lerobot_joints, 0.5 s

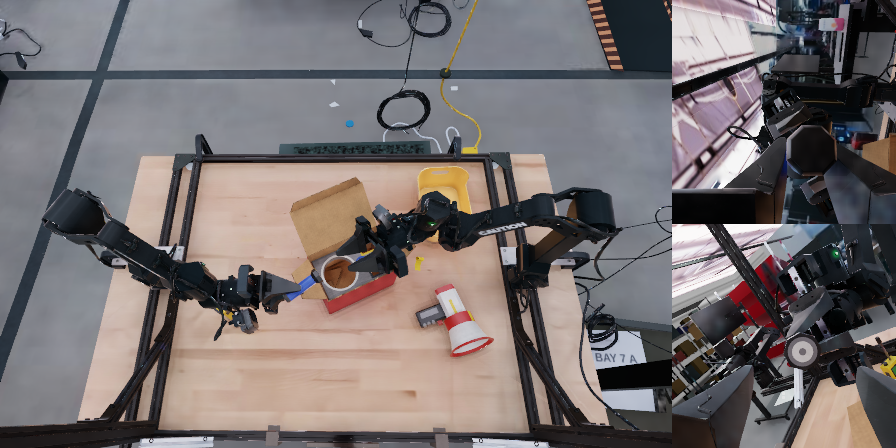R joints -9 91 42 55 -34 39, -34 -12 266, -44 90 8, 71 40 -58, 57. L joints -25 80 22 69 -25 94, -93 89 256, 0 -99 17, -1 -17 -99, 18. Camera -299 -2 1032, 41 2 -91, 0 -100 -2
{"right_j1.pos": -8.7, "right_j2.pos": 90.9, "right_j3.pos": 41.5, "right_j4.pos": 54.8, "right_j5.pos": -34.4, "right_j6.pos": 39.0, "right_grip.pos": 71, "left_j1.pos": -25.3, "left_j2.pos": 80.3, "left_j3.pos": 21.7, "left_j4.pos": 69.1, "left_j5.pos": -25.1, "left_j6.pos": 93.8, "left_grip.pos": 23}

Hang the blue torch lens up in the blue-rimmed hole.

{"right_j1.pos": -5.6, "right_j2.pos": 95.9, "right_j3.pos": 46.5, "right_j4.pos": 54.7, "right_j5.pos": -31.7, "right_j6.pos": 38.6, "right_grip.pos": 72, "left_j1.pos": -25.3, "left_j2.pos": 80.5, "left_j3.pos": 21.6, "left_j4.pos": 69.3, "left_j5.pos": -25.1, "left_j6.pos": 93.8, "left_grip.pos": 0}
